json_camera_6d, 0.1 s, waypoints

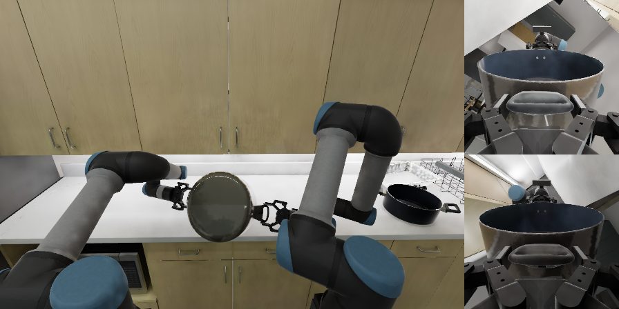R 145 268 983, -98 -15 13, -17 97 -17, 75. L -207 220 1085, 90 9 -42, 18 -97 18, 74. Camera 800, 0 -91 -41
{"right": {"position": [0.145, 0.268, 0.983], "rotation": [0.100, 0.192, 0.976, -0.175, 0.969, -0.173], "gripper": 0.075}, "left": {"position": [-0.207, 0.220, 1.085], "rotation": [0.393, 0.240, 0.888, 0.183, -0.966, 0.180], "gripper": 0.074}}

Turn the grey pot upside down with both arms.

{"right": {"position": [0.144, 0.281, 0.993], "rotation": [0.137, 0.351, 0.926, -0.218, 0.923, -0.317], "gripper": 0.035}, "left": {"position": [-0.208, 0.229, 1.098], "rotation": [0.305, 0.376, 0.875, 0.225, -0.921, 0.317], "gripper": 0.034}}
